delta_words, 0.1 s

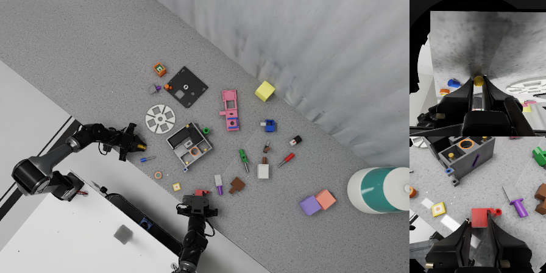R -10 1479 11, 3 75 67, 100 0 -5, 26. L -232 1487 204, 60 79 -15, 26 -1 97, 15. Camera 1503, 1 99 16, 100 -1 0

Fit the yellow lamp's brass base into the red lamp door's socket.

R right 0 close 26 L left 2 up 17 near 1 tipaway 1 cw 1 tipleft 1 close 15
